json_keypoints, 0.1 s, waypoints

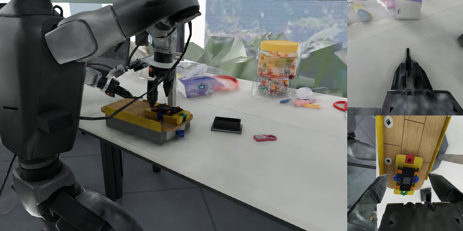R 252 -105 104, 3 14 -99, 97 25 6, 82. L 390 175 15, 71 -47 -52, -55 -83 0, 10. Camera -289 -607 359, 71 59 -38, 64 -77 0
{"right": {"points": [249.0, -121.9, 223.1, 202.8, -117.9, 101.2, 301.5, -92.8, 107.3]}, "left": {"points": [304.6, 231.7, 77.2, 381.6, 162.5, 14.7, 398.1, 187.6, 14.6]}}

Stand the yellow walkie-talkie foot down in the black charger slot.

{"right": {"points": [253.6, -118.1, 222.1, 203.2, -99.8, 103.1, 305.7, -91.4, 105.4]}, "left": {"points": [305.1, 231.6, 78.1, 384.3, 166.7, 14.7, 395.4, 183.4, 14.6]}}
